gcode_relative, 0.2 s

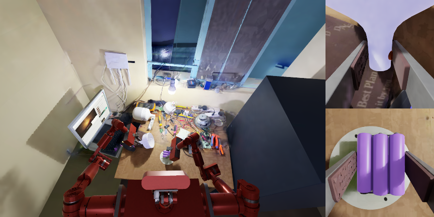R 376 -52 32, 8 42 -90, 99 -17 0, 54. L 478 177 39, -9 -51 -85, -100 3 9, 28. Camera -69 28 1128, 65 -4 -76, -2 -100 3

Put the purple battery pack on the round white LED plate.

T1 G91 G1 X-4.3 Y-2.5 Z-6.1 A0.0 B0.0 C0.1 S12.6
T2 G91 G1 X0.0 Y0.0 Z0.0 A0.0 B0.0 C0.0 S0.0
